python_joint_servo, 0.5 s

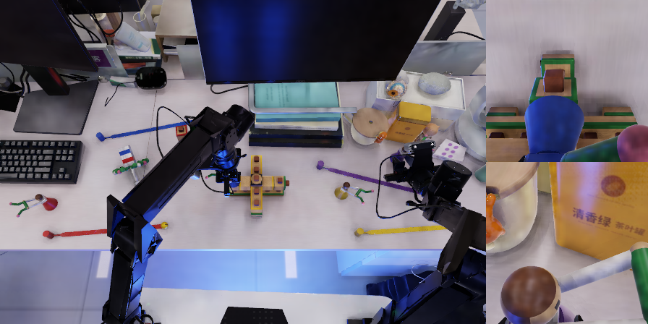R joints -26 109 50 25 -32 -19, 458 -414 50, 84 18 -51, 21 -98 0, 32. L joints -32 123 117 -79 2 -124, 362 64 125, 0 -9 -100, 100 3 0, 23. Camera 13 3 945, 43 4 -90, 4 -100 -3
right.servo_j([-0.451, 1.903, 0.873, 0.442, -0.556, -0.335])
right.gripper.move(0.032)
left.servo_j([-0.557, 2.144, 2.049, -1.381, 0.040, -2.163])
left.gripper.move(0.023)

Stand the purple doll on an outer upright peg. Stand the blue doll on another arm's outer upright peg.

right.servo_j([-0.431, 1.802, 0.867, 0.358, -0.542, -0.322])
right.gripper.move(0.020)
left.servo_j([-0.558, 2.145, 2.049, -1.378, 0.040, -2.164])
left.gripper.move(0.046)
